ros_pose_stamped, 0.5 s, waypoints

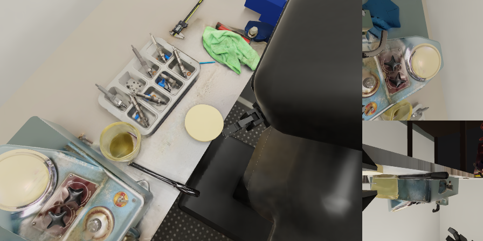R 101 -79 30, 57 82 0, 0 0 100, 28. L 256 432 316, 77 -31 -56, -38 -93 -1, 107. Camera 164 143 726, 13 -26 -96, -88 -47 0
right_pose: {position: {x: 0.1014, y: -0.0789, z: 0.0299}, orientation: {x: 0.213, y: 0.675, z: 0.675, w: 0.211}}
right_gripper: {position: 0.0281}
left_pose: {position: {x: 0.2557, y: 0.4318, z: 0.3163}, orientation: {x: 0.867, y: -0.174, z: 0.459, w: 0.085}}
left_gripper: {position: 0.1066}

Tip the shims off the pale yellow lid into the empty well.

right_pose: {position: {x: 0.1101, y: -0.0800, z: 0.0299}, orientation: {x: 0.212, y: 0.676, z: 0.674, w: 0.210}}
right_gripper: {position: 0.0293}
